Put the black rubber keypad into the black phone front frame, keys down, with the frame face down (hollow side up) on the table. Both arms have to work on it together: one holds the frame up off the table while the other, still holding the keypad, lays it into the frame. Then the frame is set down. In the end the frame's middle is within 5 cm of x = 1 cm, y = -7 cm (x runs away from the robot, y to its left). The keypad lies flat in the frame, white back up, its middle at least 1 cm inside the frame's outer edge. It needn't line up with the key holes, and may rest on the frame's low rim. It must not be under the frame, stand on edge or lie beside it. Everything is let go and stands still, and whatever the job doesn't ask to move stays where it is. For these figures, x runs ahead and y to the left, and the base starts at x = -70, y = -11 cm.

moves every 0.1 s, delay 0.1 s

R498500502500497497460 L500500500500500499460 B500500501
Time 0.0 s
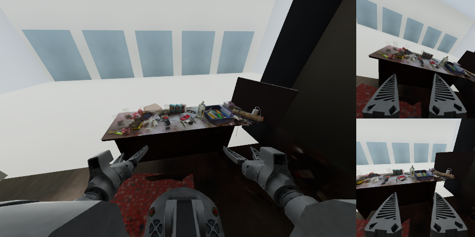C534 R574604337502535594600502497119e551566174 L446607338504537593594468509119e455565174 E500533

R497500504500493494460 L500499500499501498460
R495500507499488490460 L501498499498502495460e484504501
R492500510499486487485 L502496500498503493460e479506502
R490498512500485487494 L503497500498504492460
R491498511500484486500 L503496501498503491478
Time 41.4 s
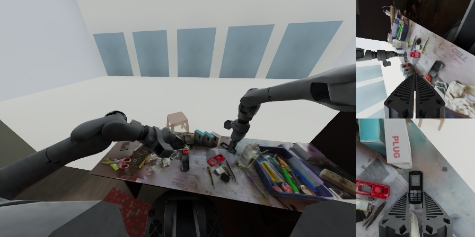C533 R594649374500600500579500561045e611527308 L507606345563567539442574466000e383555262 E500533

R502462501
R504462501
R504462501501496499500
R502462500501492500500
R500464501501492500500
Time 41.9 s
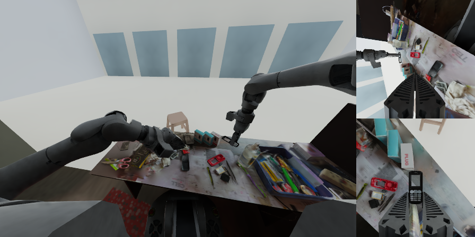C533 R594631374500600499577501564045e613517306 L507606345563567539442574466000e383555262 E500533

R494465501502488501500
R488465499502483501500
R490477501502488501500
R483483500502488501500
R476484494502484502500
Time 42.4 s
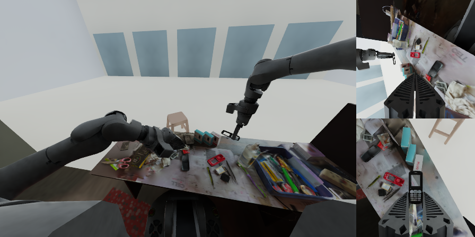C533 R588616373498600501560501580045e615507302 L507606345563567539442574466000e383555262 E500533

R482488496501488501500
R481494496501488501500
R473497493501484501500
R480498494501489501500
R480499494501488501500
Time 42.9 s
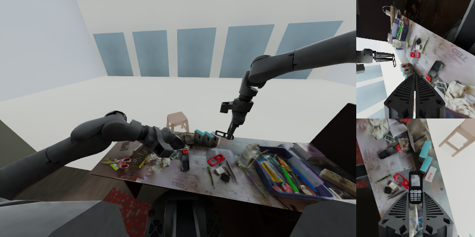C533 R577613370495600502541501591045e615503300 L507606345563567539442574466000e383555262 E500533

R472500492501483502500
R479500493500488501500
R480501494500488501500
R472501492501484501500
R479501493501488501500
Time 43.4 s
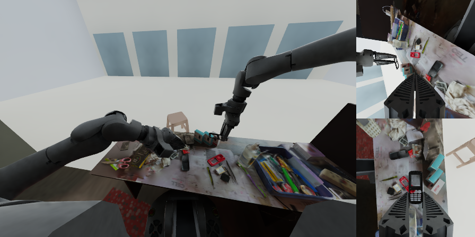C533 R565613367492600501519501598045e614502301 L507606345563567539442574466000e383555262 E500533

R478500494501487501500e498505504
R470499494500483502500e496506506
R478503491499489502500
R478503492500488501500
R470501492500483502500
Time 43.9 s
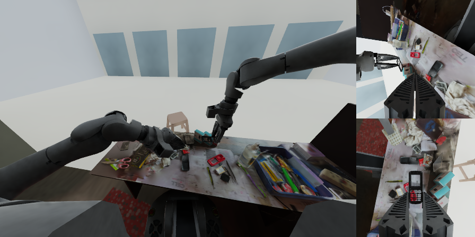C533 R552613363489599499495500600045e612503303 L507606345563567539442574466000e383555262 E500533

R477501493500487501500
R478502493500488501500 L500496500
R470501492500484502500 L499492499
R478501493499488501500 L500492500
R481502494499489501500 L502488501
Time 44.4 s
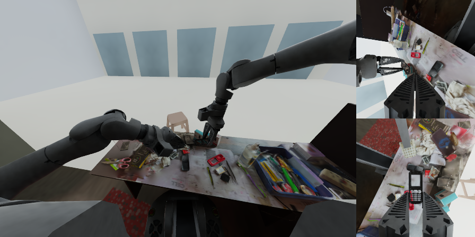C533 R539613359486599495471501596045e608503307 L506604345563567539443574466000e383554263 E500533

R478501495500487501500e491507509 L503483502
R478502494500487501500 L504481503
R489503495499493501500 L503488502e498490505
R491502497499495500500 L507497505e500493509
R489501498500495500500 L508503508
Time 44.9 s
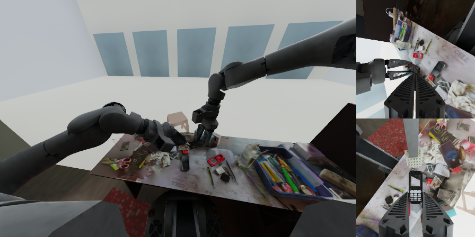C533 R530613357485599492456501590045e605504310 L509599344564568537442574465000e384554266 E500533

R489501497500495500500 L508500511
R492501498500496500500 L506500509
R494501499500497500500 L505500508e501498507
R495500500 L503500507e500495506
R498500500 L501499508
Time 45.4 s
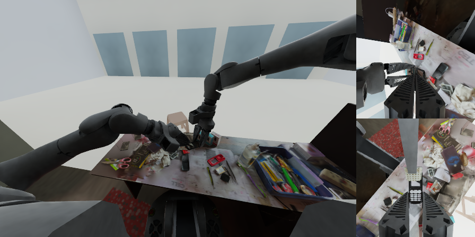C533 R526614355485599491452501587045e602504312 L513601346564567537442574465000e386555271 E500533

L502501507
L503502507
Re498494499 L502502506
Re498494499 L500501504e499495501
L499500503e498494500
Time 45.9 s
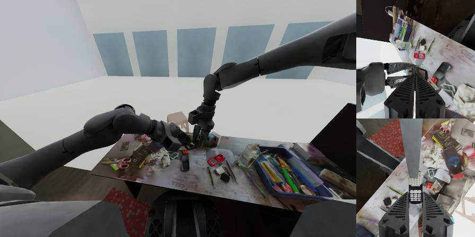C533 R526614356486599491451501587045e602504312 L514602348564567538443574465000e386555273 E500533

L498498504
L500498502
hold
hold
hold
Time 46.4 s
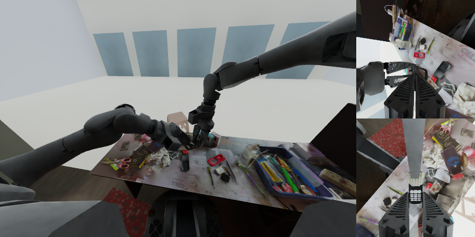C533 R526614356486599491451501587045e601503312 L514601349563567539442574466000e386554273 E500533

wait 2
L501504500
L502507500
L500505501
L500505501
L500506501
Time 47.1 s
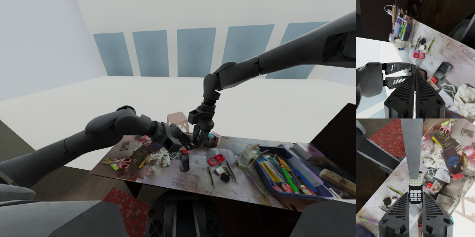C533 R526614356486599491451501587045e601503312 L514603349563567539443574465000e386555273 E500533

L500507500
L500506500
L500507499
L500507499
L499505499e498497498
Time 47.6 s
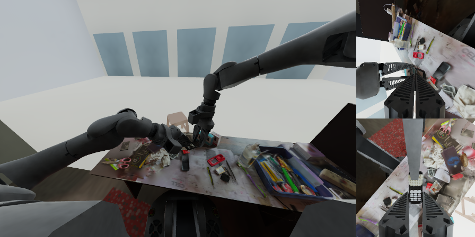C533 R526614356486599491451501587045e601503312 L515606349563567539443574465000e386555273 E500533

L499503500e498496499
hold
hold
hold
hold
L500500501500500500514
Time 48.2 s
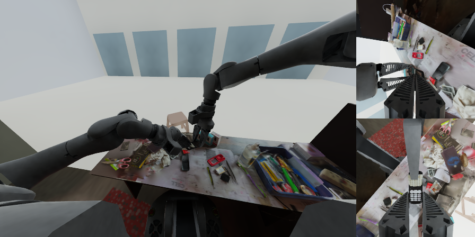C533 R526614356486599491451501587045e601503312 L514607349563567539443574465000e386555273 E500533

L500500500500500500512
L500500500500500500507
hold
hold
hold
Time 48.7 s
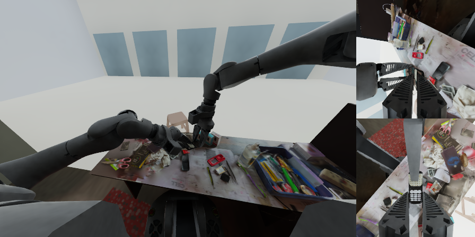C533 R526614356486599491451501587045e601503312 L514607349563567539443574465010e386555273 E500533

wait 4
L498499499
L496499498
L495499496
L495500496
L497501497
L499502498
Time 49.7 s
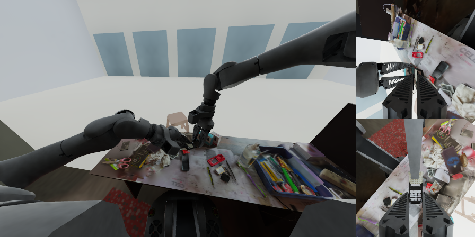C533 R526614356485599491451500587045e601503312 L513606348563567539443574466010e385553271 E500533

hold
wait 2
L502501500
L504501501
L504500503
L504500505501500500507
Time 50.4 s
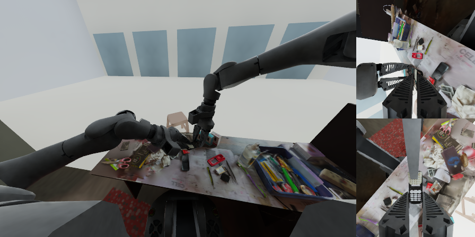C533 R526614355486599491451501587045e601503312 L514607348564567538443574465010e385553272 E500533

L504500505501499500507
L502500504501499500505
L500499503500500500509
L500499502500500500508
hold
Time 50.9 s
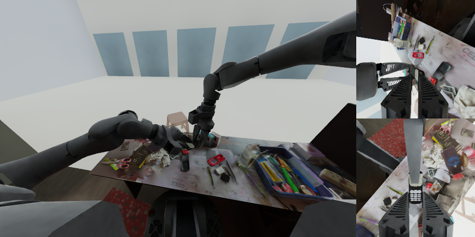C533 R526614356486599491451501587045e601503312 L515607349564567539443575466021e387555273 E500533

hold
hold
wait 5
L500501500499500502500
L500501500498500503500
L500499501497500506500
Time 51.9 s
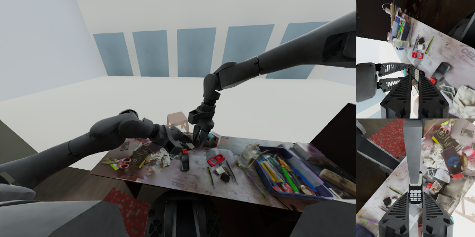C533 R526614356486599491451501587045e601503312 L515607349562568538441573465023e388555276 E500533

L500500501496500508500
L501497504497500508500e512492530
L501497504497500508500e512486532
L500495505496500508500
L501495505496500508500
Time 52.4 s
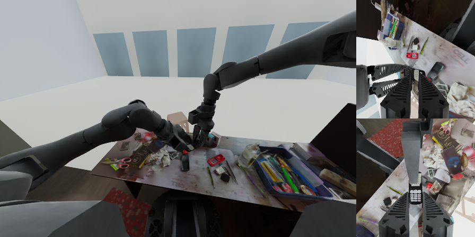C533 R526614355486599491451501587045e601503312 L514609349551580532431560459023e393554288 E500533

L502496503497500506500e512484526
L502496503498500504500e506478520
L499495505
L499496504
hold
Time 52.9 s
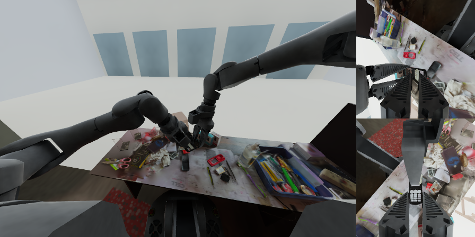C533 R526614356486599491451500587045e601503312 L515608349546584529428554457023e397549296 E500533

hold
hold
L496496498
L493492496
R505501506500498500500 L485492489501500501517
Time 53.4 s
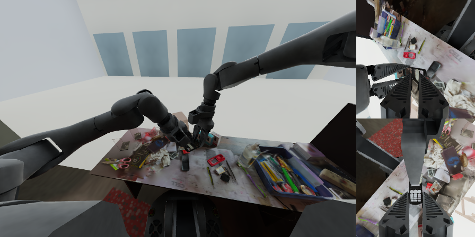C533 R526614356486599491451501587045e601503312 L514607349546584528428554457023e396548295 E500533

R510503513500496500500 L479495482500500501517e477469480
R517509521500493501500 L480508478499500501509e477469478
R522513524500492501500 L479512486
R516511516500495500500 L487511488
R513516513500494500500 L490517486498498502500
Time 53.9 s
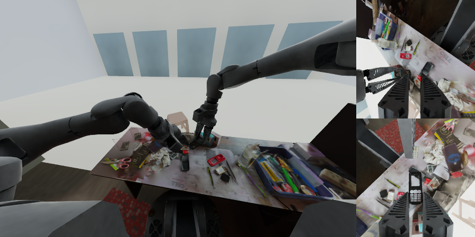C533 R533616364485598490443500582045e601508313 L505609341545585529427553456038e388539287 E500533

R515524516500491500500 L491521484498497503500
R512521511499494500500e493510506 L492517489499498503500e499495499
R508526504499494500500e491511507 L494519492498498503500e501498503
R502530505500492501500 L494519499500496503500
R504525503499494500500 L497516497500497502500
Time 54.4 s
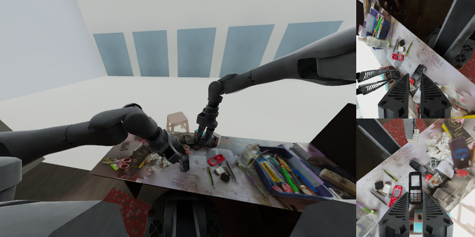C533 R537626370486598489434499575045e599514316 L502618336539588528427548451038e388539286 E500533

R502528499499495500500 L500520495498498502500
R501532499500494500500 L499525498498498503500
R501527498499495500500 L500519499499498502500e507504510
R501524498 L501516499499498501500e506500509
R501523499 L501510507
